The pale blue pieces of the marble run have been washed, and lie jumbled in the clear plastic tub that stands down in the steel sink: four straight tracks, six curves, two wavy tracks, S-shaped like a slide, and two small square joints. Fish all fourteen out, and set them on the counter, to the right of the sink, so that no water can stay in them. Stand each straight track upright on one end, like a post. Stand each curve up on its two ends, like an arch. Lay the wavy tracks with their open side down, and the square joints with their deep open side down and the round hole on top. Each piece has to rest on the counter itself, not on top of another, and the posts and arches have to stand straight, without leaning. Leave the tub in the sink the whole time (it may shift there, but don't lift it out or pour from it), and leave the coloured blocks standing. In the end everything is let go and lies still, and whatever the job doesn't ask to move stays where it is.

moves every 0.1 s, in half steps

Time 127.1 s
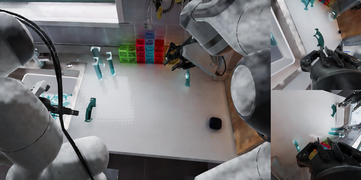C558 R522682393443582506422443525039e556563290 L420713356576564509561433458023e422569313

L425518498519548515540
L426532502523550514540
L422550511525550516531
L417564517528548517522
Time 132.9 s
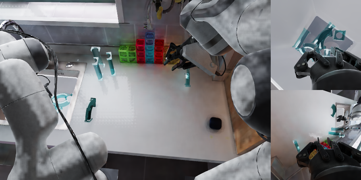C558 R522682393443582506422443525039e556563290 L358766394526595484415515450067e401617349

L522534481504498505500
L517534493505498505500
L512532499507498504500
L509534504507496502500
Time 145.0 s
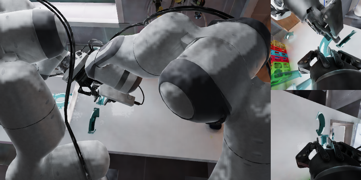C558 R446709368447584488415448510043e529575308 L450712381569563464435532431038e429579332

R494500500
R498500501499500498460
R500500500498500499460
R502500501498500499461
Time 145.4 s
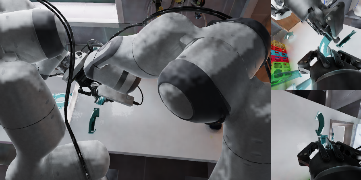C558 R445709368447584488415448510026e529575308 L450712381569563464435532431038e429579332

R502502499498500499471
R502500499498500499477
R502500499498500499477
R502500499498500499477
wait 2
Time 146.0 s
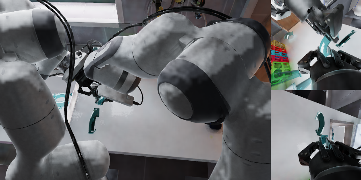C558 R445709368447584488415448510023e529575308 L449712381569563464435532431038e429579332

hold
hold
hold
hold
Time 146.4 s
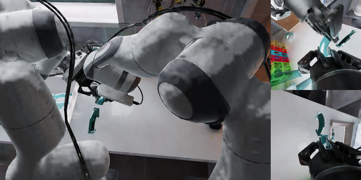C558 R445709368447584488415448510023e529575308 L449712381569563464435532431038e429579332

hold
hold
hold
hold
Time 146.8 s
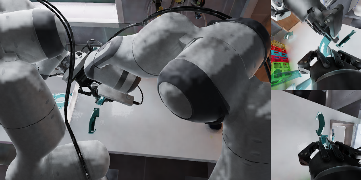C558 R445710368447584487415448510023e529575308 L450713381569563464435532431038e429579332

hold
L501500502500498500516
L501500502500498500516
L501500502500498500516
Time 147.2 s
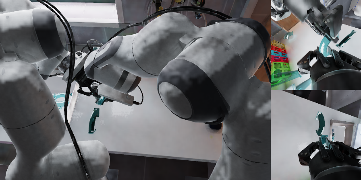C558 R446710368447584487415448510023e529575308 L450713381569563464435532431048e429579332

L501500502500498500511
hold
R497498497
R497498497
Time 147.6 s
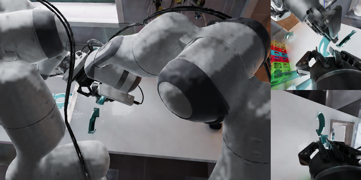C558 R446710368447584487415448511023e529575309 L450713381569563464435532431054e429579332

R497498497
R499498496
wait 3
L478482510
L458462520
L455458523
L434458516502512506500
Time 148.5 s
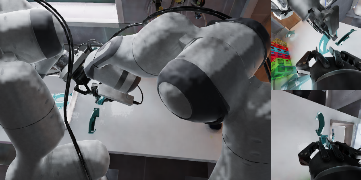C558 R445710368447584487415448510023e529575308 L446711384570564467437533430054e428579332

L421462506505522511500
R527494507504500493490 L410478492509532518500
R550488517506502484490 L408490482512538521500
R577488528507502479490 L405504479517538524500
